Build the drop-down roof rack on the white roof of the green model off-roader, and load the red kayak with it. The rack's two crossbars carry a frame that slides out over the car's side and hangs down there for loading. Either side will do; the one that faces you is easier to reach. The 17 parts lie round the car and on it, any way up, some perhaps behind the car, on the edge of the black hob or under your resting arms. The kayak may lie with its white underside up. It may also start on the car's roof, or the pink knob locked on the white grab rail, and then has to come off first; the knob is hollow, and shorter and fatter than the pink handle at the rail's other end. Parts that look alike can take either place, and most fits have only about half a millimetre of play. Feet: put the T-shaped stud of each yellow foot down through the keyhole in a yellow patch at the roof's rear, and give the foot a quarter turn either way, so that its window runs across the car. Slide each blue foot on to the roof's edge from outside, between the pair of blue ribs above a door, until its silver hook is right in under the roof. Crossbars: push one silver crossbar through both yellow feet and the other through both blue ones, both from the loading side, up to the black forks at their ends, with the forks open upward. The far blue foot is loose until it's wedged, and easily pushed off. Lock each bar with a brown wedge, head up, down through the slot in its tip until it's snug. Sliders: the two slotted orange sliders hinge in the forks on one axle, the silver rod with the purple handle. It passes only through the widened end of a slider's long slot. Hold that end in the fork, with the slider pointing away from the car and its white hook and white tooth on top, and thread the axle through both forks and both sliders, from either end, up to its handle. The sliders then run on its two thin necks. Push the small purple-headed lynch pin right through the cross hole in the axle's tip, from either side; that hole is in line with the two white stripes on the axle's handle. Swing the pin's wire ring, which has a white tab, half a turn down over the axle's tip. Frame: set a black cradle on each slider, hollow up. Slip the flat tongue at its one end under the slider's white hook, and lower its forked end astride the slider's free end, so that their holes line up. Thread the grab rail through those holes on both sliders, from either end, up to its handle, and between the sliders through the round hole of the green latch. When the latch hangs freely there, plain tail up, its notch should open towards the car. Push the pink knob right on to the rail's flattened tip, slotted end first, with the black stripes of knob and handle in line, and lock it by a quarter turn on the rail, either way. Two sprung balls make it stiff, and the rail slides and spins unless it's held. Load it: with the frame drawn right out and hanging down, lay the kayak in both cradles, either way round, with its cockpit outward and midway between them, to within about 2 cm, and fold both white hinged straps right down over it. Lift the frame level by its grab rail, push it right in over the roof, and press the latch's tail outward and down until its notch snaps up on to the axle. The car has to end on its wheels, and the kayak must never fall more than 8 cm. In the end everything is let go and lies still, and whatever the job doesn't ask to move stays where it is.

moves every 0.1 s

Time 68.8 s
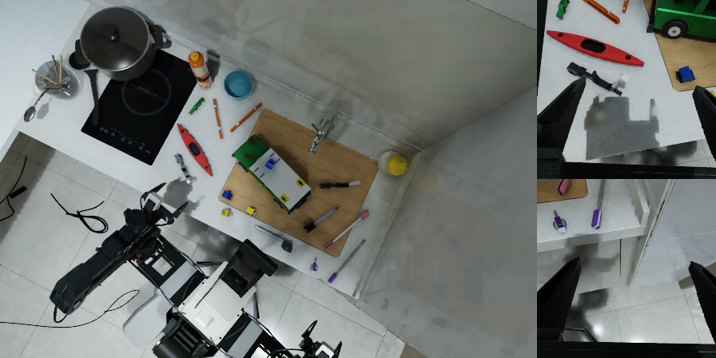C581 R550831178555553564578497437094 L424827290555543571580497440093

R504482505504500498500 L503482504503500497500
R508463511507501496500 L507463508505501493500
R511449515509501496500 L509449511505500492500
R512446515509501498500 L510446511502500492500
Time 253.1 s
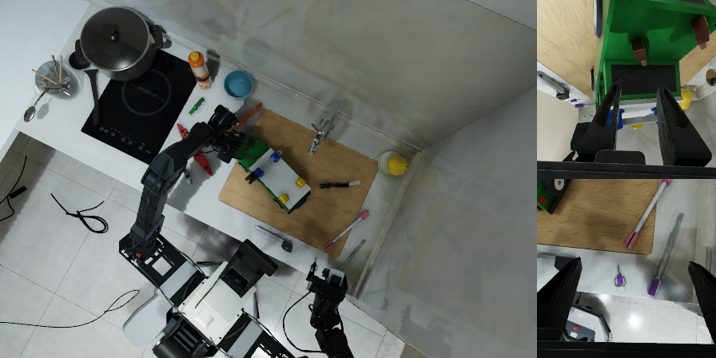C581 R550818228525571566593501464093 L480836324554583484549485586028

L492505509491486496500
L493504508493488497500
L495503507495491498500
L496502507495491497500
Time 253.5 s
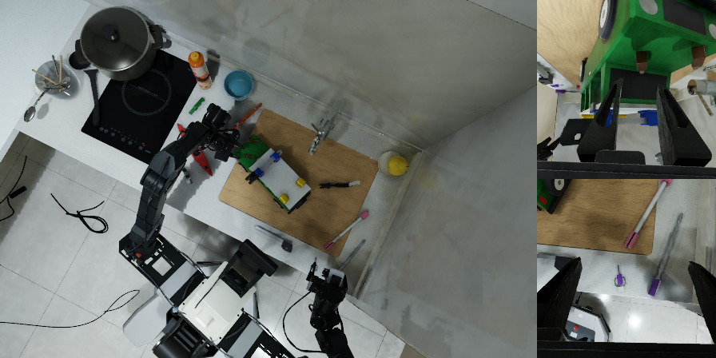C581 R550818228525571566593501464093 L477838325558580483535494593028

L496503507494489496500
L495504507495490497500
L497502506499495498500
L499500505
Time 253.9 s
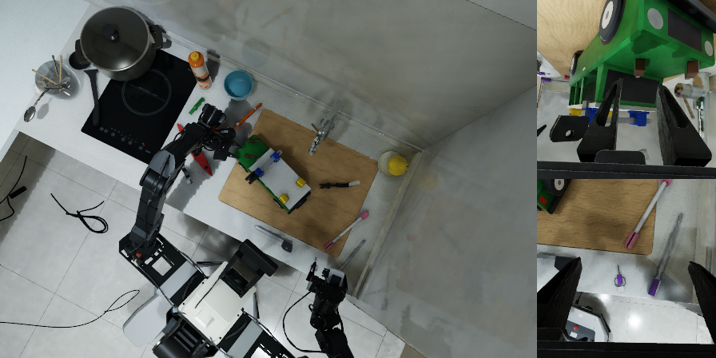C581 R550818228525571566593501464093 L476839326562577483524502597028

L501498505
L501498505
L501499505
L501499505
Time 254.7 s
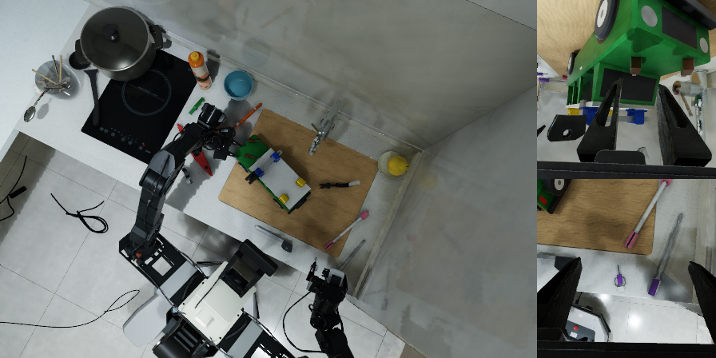C581 R550818228525571566593501464093 L476838327563576485523500597028

hold
L506506499
L511511498
L509511496
L508512495
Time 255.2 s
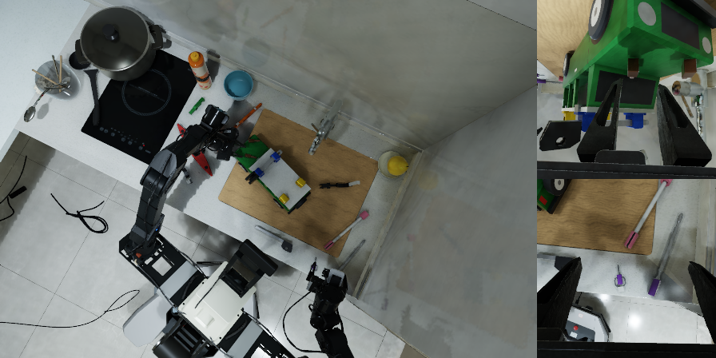C581 R550818228525571566593501464093 L479840327564576486523499597028

L508511496499501502500
L509511496
L506508497
L505507498
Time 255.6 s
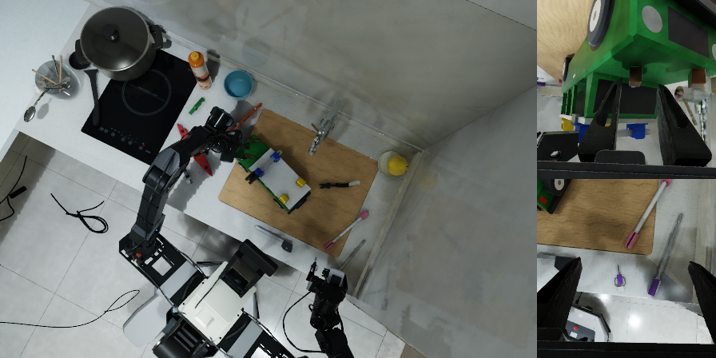C581 R550818228525571566593501464093 L481843326563577485523500597028

L505507498
L505508497
L503507497
L503507497
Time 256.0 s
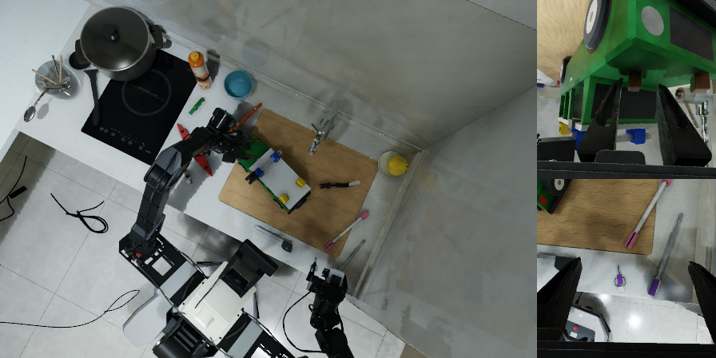C581 R550818228525571566593501464093 L483845326563577485523499597028

L504507498
L503506498500500500472
L501505498500500500472
L500503498500500501487
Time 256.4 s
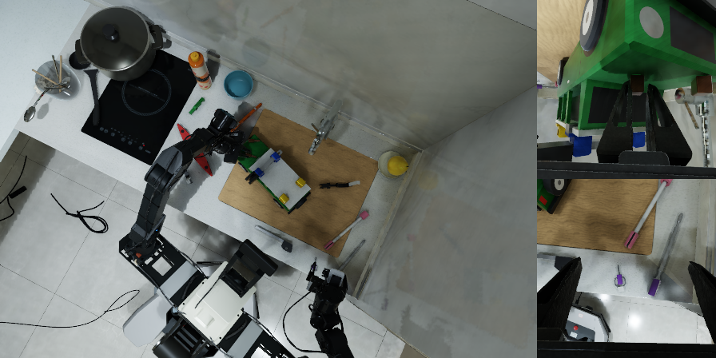C581 R550818228525571566593501464093 L484846326563576486523499597010

L499503498499501501490
L499503498499501501490
L500503498499500501490
L500503498
L500502499
L499502499
L499502499
L499502499
L499502499
L499502499
L499502499
L499502499
L499502499
L499502499
L500502499
hold
R497501515503498503500 L498492500
R495501530505496506500 L496482501501501500490
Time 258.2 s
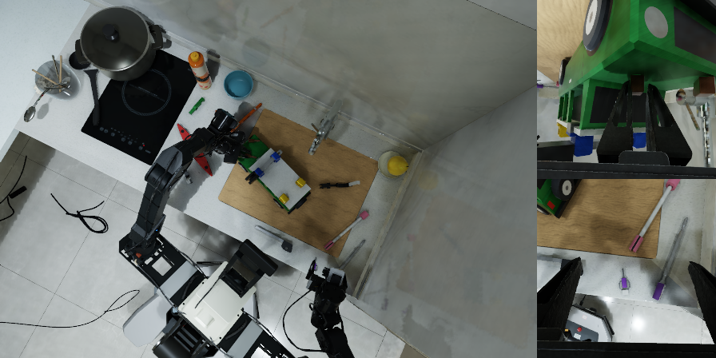C581 R549817230522570568594504465093 L484846326563577485523500597010

R496503529503497505500 L496479502
R496505530503497506500 L496477508507504499490
R494504535505496507500 L496476512511507499490
R495505539505496507500 L495476514512507500490
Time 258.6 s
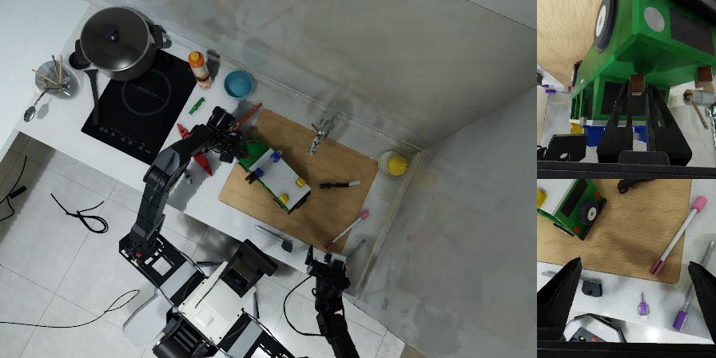C581 R547817244510565575595517472093 L480843326557580484531497595010

R493506539505495507500 L497479511513508500490
R494506539505496507500 L500481509513508499490
R494506538505496507500 L502482508512509499490
R497506524502497504500 L503483507508505499490
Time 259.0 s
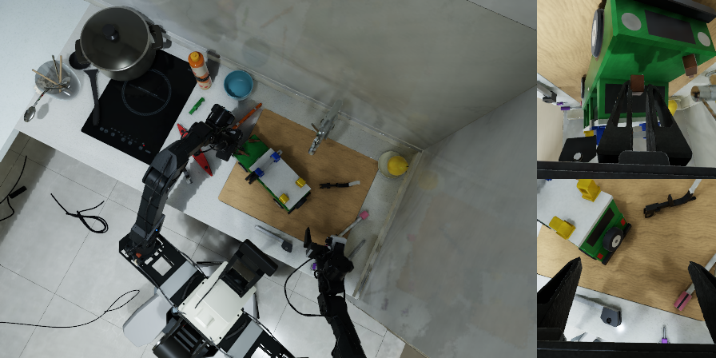C581 R544817258500560580594528480093 L478840328552584488542487590010

R496507524502497504500 L504483506508505498490
R494505531505495506500 L504484506510508499490
R494505538506495506500 L504483506512509500490
R494508539505495506500 L505483506512509499490
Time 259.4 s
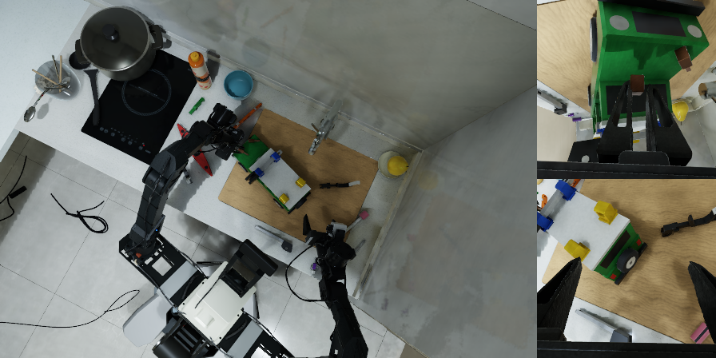C581 R543817268491554584593535487093 L478839329548587491550481584010

R493507539505494506500 L505483505512508499490
R493507539506494506500 L505482506512508499490
R494507539506494506500 L507481505512509499490
R494508539505494505500 L507481506512509499490
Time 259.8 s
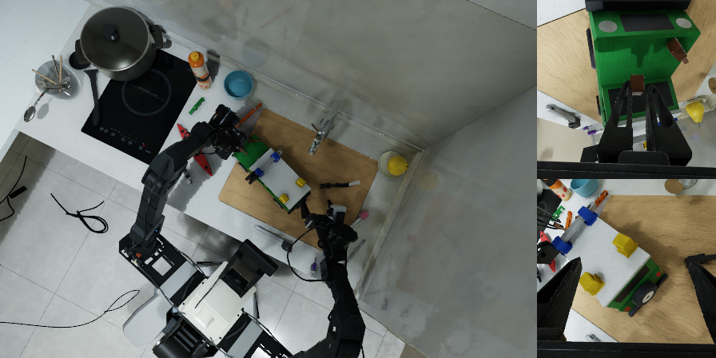C581 R540816283479544587590543500093 L478838329544590496561473575010

R494509539505494505500 L507481505512509499490
R492509539505494505500 L507482505512509499490
R493510538505494505500 L508482504512509499490
R493510538505493505500 L507482504512508499490
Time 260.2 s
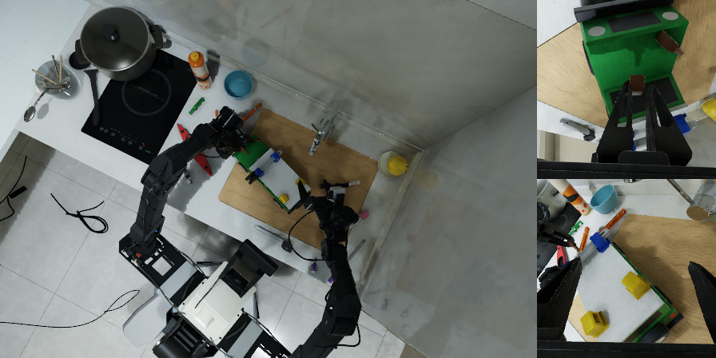C581 R537816298469533589587549512093 L479836330540592502572468562010

R496510524503496503500 L507483504508505498490
R496511525503496503500 L508482504509506498490
R493507531505494504500 L509481506513510499490
R496507529504495503500 L509482504511508498490
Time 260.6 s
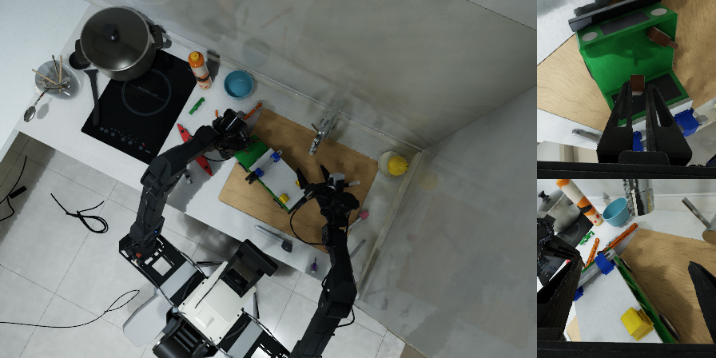C581 R535815309461525589583551522093 L479835330536593508579465550010

R497512515 L509481504512509498490
R499510505 L510480504515512500490
R500505501 L511479503515512500490
R500502500 L513479503515513499490
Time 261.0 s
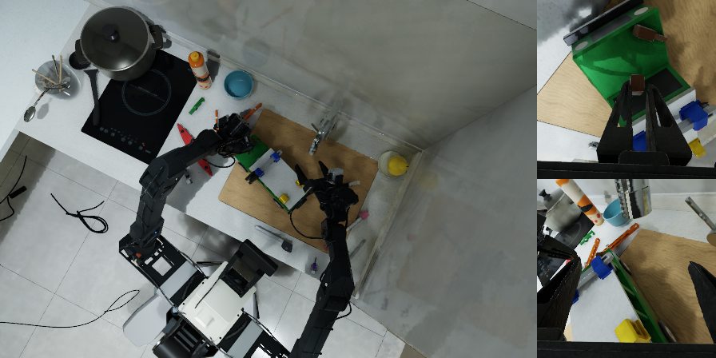C581 R534818313459524588582552524093 L482832330533593518589463528010

L513479504516513499490
R501502500 L513479503515512500490
R501502500 L513479502515512500490
R500502500 L514479502515513499490
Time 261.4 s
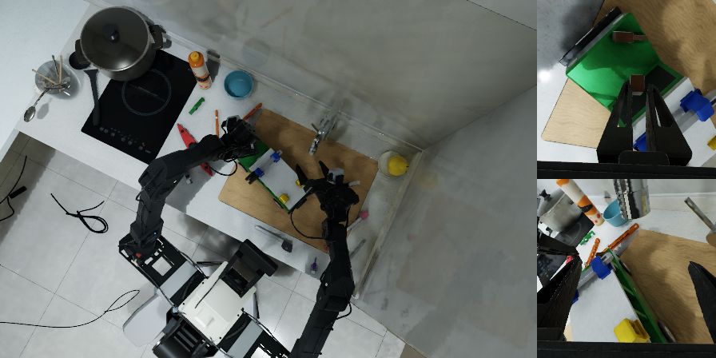C581 R535818313459524588582552524093 L485830330531591528594466506010

L514479501515513499490
L513479501515512499490
L514479501515512499490
L514479501514512500490
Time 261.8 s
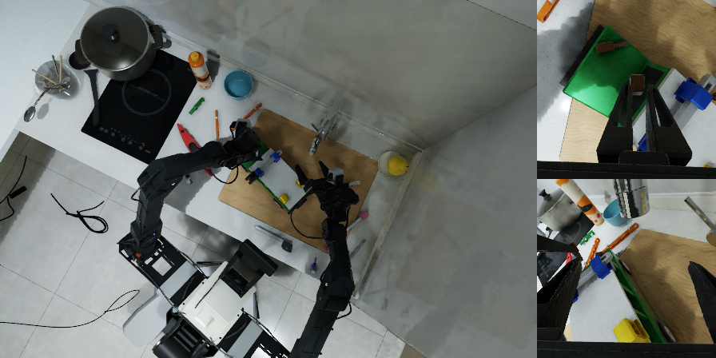C581 R535818313459524588582552524093 L489827330532586540594474479010

L515479500514513500490
L516480501515513499490
L517481500514512499490
L516481499514512500490
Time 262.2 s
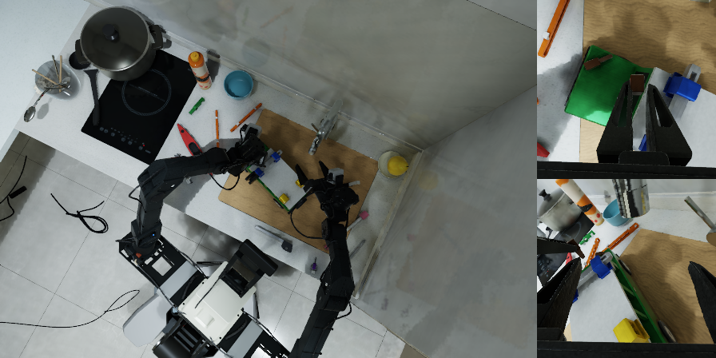C581 R535818313459524588582552524093 L494824329535581548590485459010

L518480499514512499490
L518481498513512499490
L520481498513512500490
L521482497514512500490
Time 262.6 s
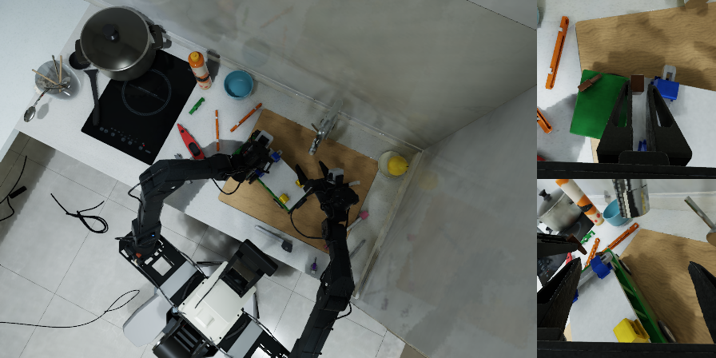C581 R535818313459524588582552524093 L501820327541572556579502439010

L521484497512510499490
L519486497509508498490
L516486498507506498490
L513487499506504497490
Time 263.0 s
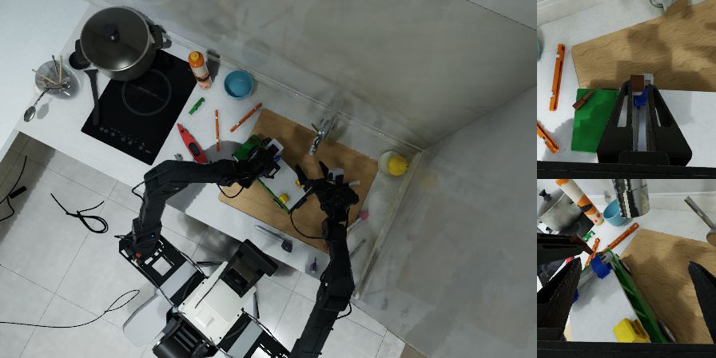C581 R535818313459524588582552524093 L507819325546567559571513431010

L510490501504503496490
L507493502502501496490
L505495502502500497490
L506494502502501497490
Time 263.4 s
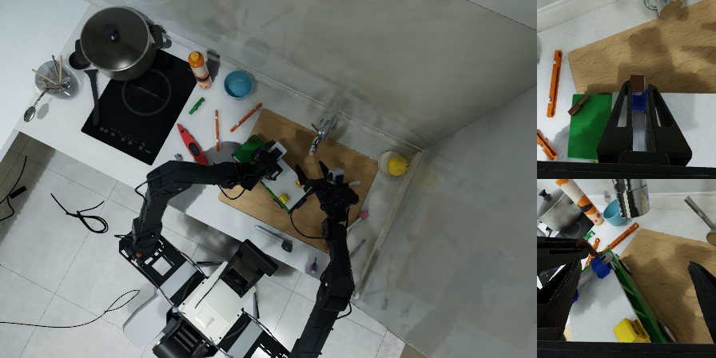C581 R535818313459524588582552524093 L509821324547566559569515429010

L506495502502501496490
L505493503502500496490
L503491503501500496490
L502490503500500496490
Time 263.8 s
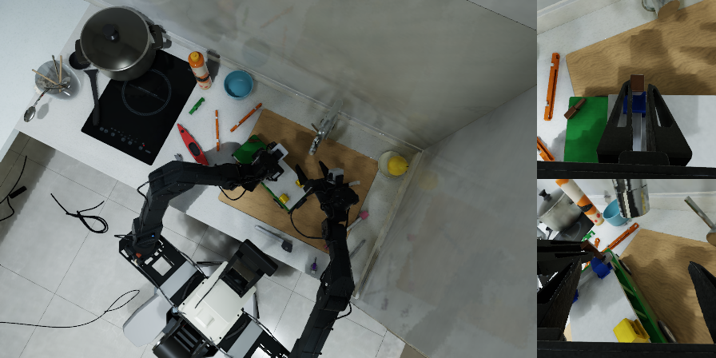C581 R535818313459524588582552524093 L510822324548565560569515429010

L501489504500499497490
L501489504501499497490
L501489504501500497490
L501490503500499497490
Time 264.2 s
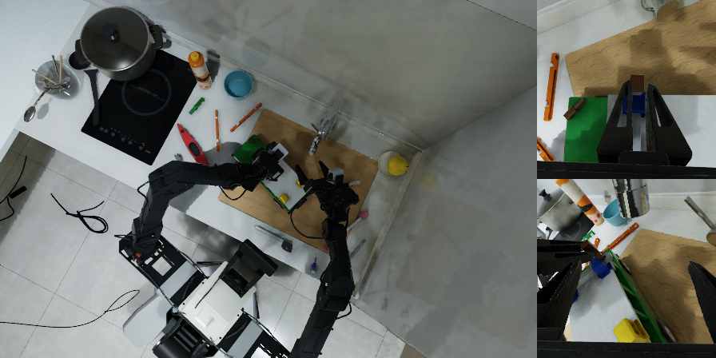C581 R535818313459524588582552524093 L510822324548565559568515428010

L500492503
L500494503
L500497501
hold
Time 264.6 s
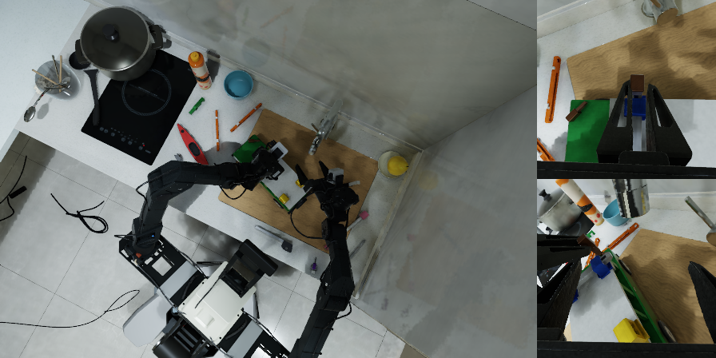C581 R535818313459524588582552524093 L511820324549563560569514429010

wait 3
L499502501
L499504501500501500490
L499505500
L498506501501501501490
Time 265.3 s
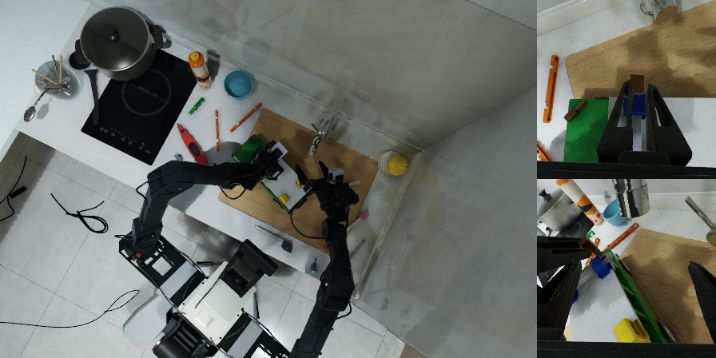C581 R535818313459524588582552524093 L510821324549564559568514428010

L499505501
L499505501
L500505501
L501506500
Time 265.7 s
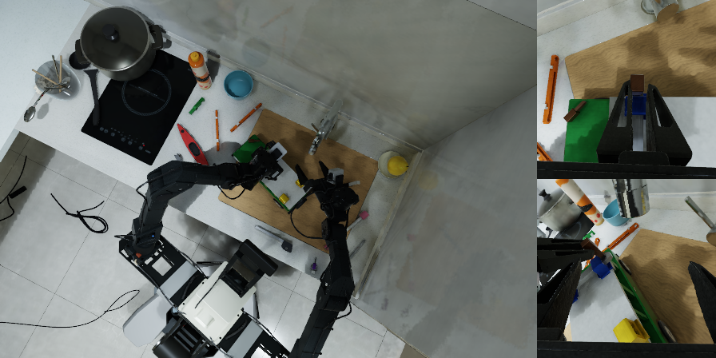C581 R535818313459524588582552524093 L510822324549563559568514428010

L502504498
L503503496
L502503498499500500490
L501502500498500499490
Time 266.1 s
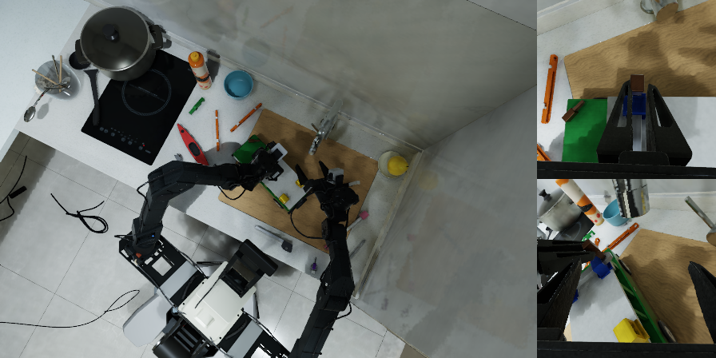C581 R535818313459524588582552524093 L511822324550564559568513428010

L499502502497500498490
L497502503497500497490
L497503502496500496490
L497504502495499495490
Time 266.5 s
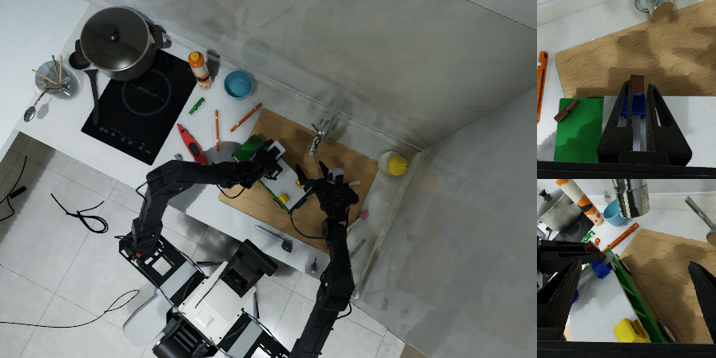C581 R535818313459524588582552524093 L510823324553564555569506427010

L499502502497499497490
hold
hold
hold
L499503501499500499490
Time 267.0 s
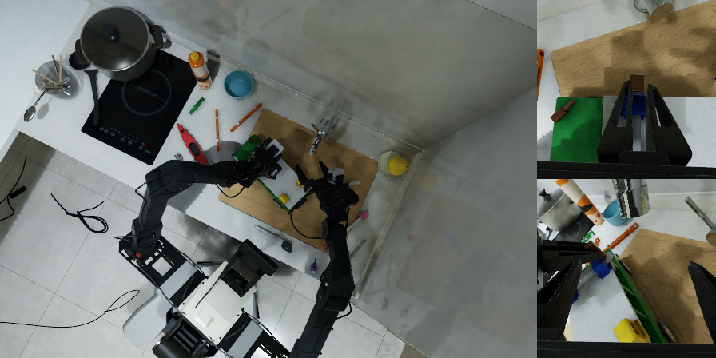C581 R535818313459524588582552524093 L510824325554564554569503428010

L499505501498500498490
L499506501
L499507500
L500507500
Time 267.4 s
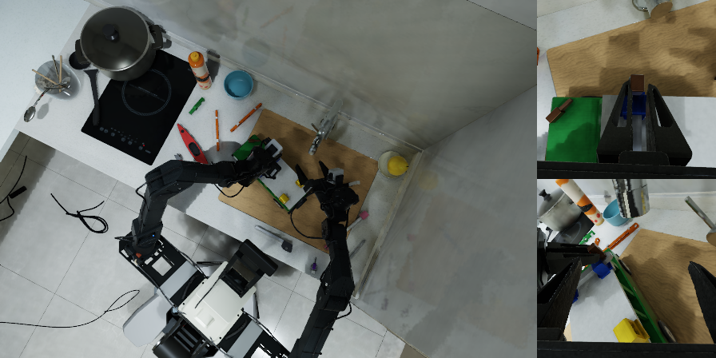C581 R535818313459524588582552524093 L510825325555564553569501428010

L500507500
L500507500
L500506500
L500505500
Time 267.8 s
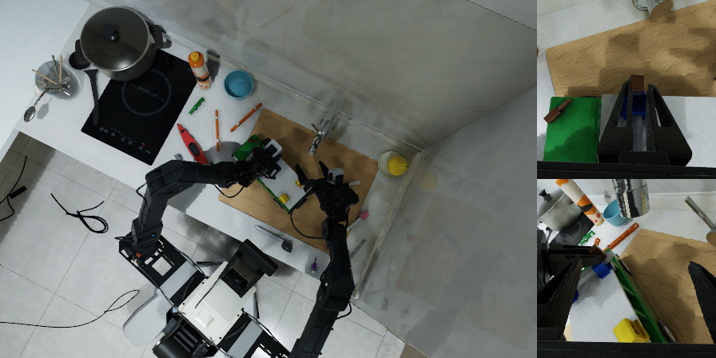C581 R535818313459524588582552524093 L510826325556564553569500428010

L500504500
L500504500
L500504500
L500503500
L500503500
L500503500
L500503500
L500503500
L500503500
L500502500
L500502500
L500502500
L500502500
L500504500
L500505500
L500505500
L500505500
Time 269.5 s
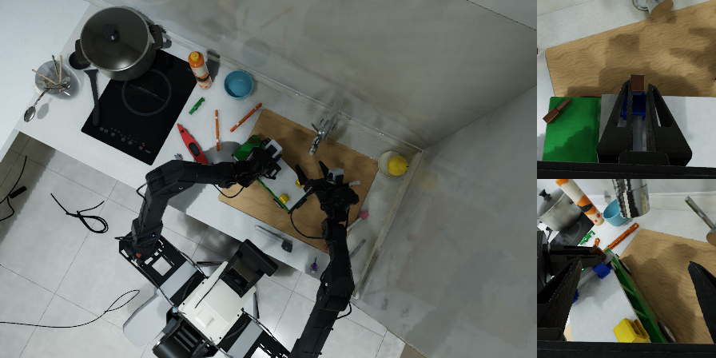C581 R535818313459524588582552524093 L510827325556563554569500428010

L500505500
L500505500
L500505500
L500505500
L500505500
L500505500
L500505500
L500505500
L500505500
L500505500
L500505500
R497499490497496494460 L500502500
R494498480494492488460 L500499500500500499490
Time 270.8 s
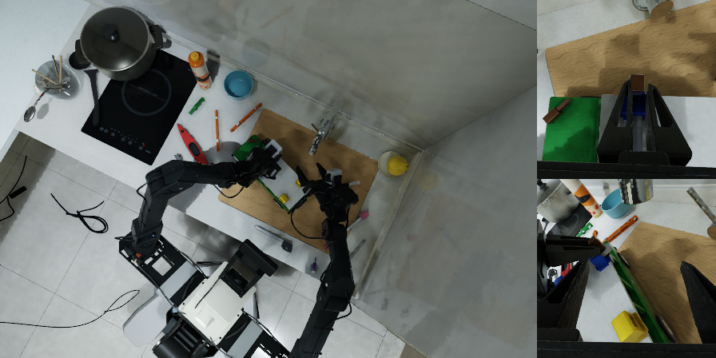C581 R533821311457530585584548526069 L510827325556563554569500428010

R495496476492490487475 L500498500500500499514
R496494476493490487494 L500499500500500499513
R497497476492491487500 L493492494500500500510
R495502476491491487500 L487482487
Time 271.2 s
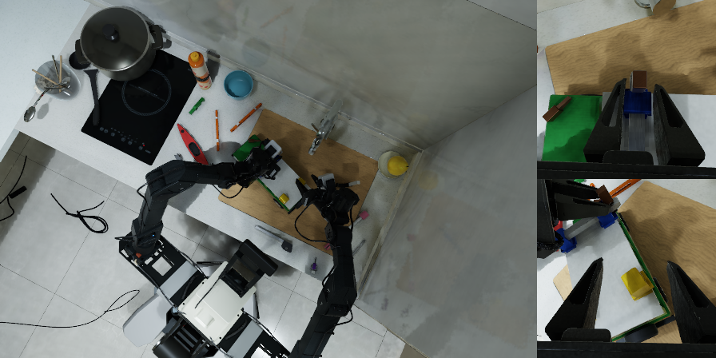C581 R531822302453547575587537532054 L509828325555564554570501428022

R494503477492490487500 L477477494497495496500
R494505478492490488500 L470475505495489493500
R497502486495494493500 L476478509498491494500
R496503485495494492500 L474483509497490494500
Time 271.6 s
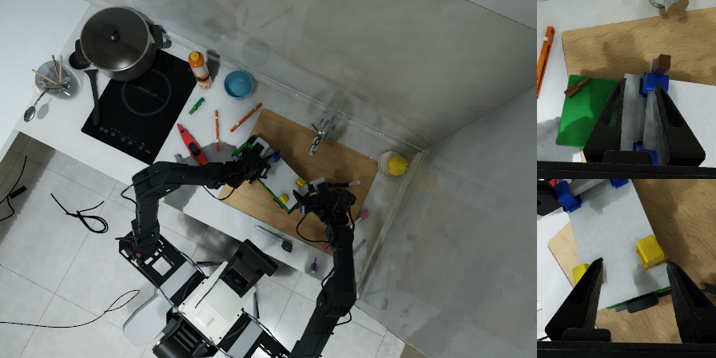C581 R529825293453563562588526540054 L500823325552564556577493437022

R496507479493491488500 L468487510494486492500
R495503486495494493500 L476490507496491495500
R496503487496495493500 L475487505497491494500
R496508481493492488500 L468489505495486492500
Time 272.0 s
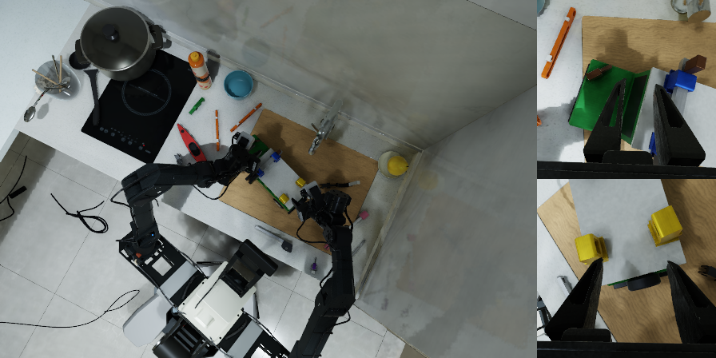C581 R528828286457575551586518547054 L489822328547566559586482451022

R495505485495493492500 L475489504497490495500
R495503487496493493500 L474488502497491494500
R496508481493492489500 L467489502495487492500
R496506486495494492500 L473490502497490495500
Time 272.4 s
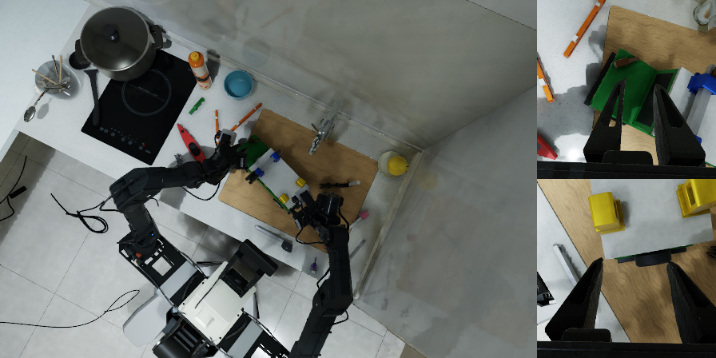C581 R526831279462584540583511555054 L478822329541567561591474467022

R494507486495493493500 L473487501497490494500
R495511480493492489500 L467489500495487492500
R495508484494493492500 L473490500497491494500
R493508483494492493500 L472488499497490494500
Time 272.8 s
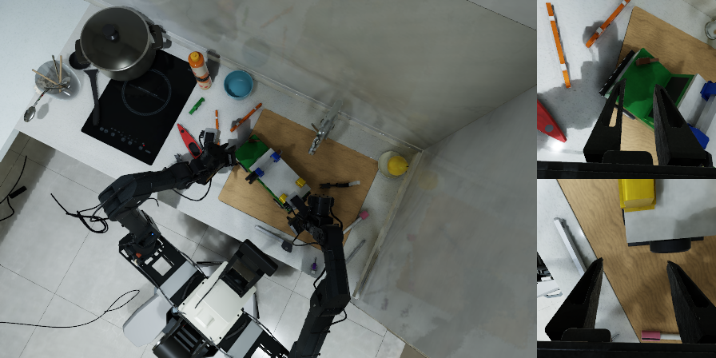C581 R525834273469590530578506562054 L468820329537569562592466483022

R496510481493492489500 L466489498495487493500
R495508484494494492500 L472490498497490495500
R493509484494493493500 L472489498497490494500
R495512481493491489500 L467490497495488492500
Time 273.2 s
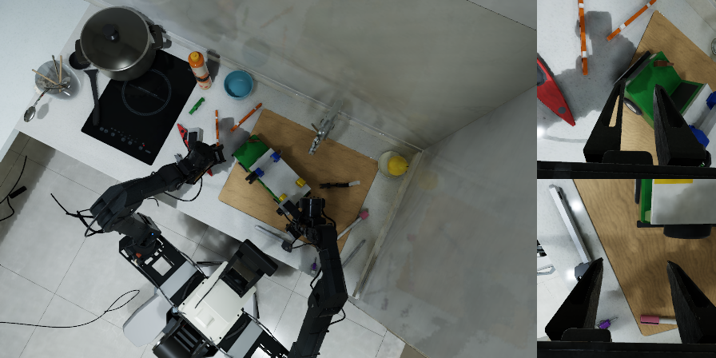C581 R524837267480596520573501568054 L457820329533572562591458501022

R494510483493492492500 L470491498497490495500
R493510483493492493500 L470489497498489495500
R496513481493492489500 L466490494496487493500
R495511483494493491500 L470491495498489495500
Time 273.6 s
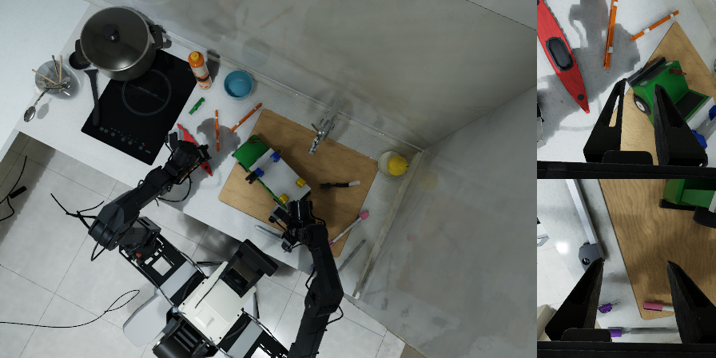C581 R523841261490599511567498574054 L447819328529574560587453516022

R493511482493492492500 L470490495498489495500
R496512481493491490500 L467491493496488494500
R495512483493492492500 L468491495498488496500
R494513482493493492500 L468491494498488496500
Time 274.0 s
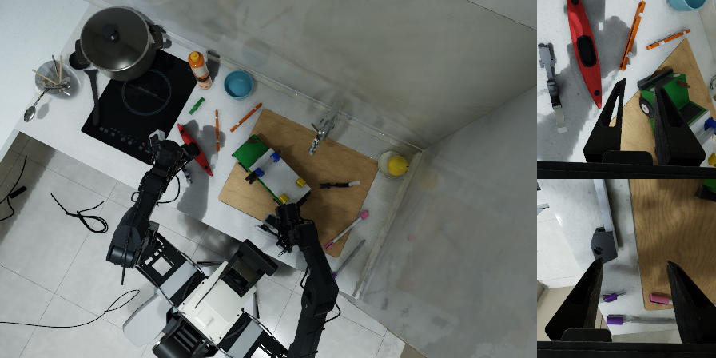C581 R521846254502600501558498581054 L434818326525577559579448533022

R495515481493492490500 L466492491497488495500
R494514483493493492500 L466493493498487498500
R495514485494494493500 L467494492498487498500
R497514487495494493500 L468495490497488497500
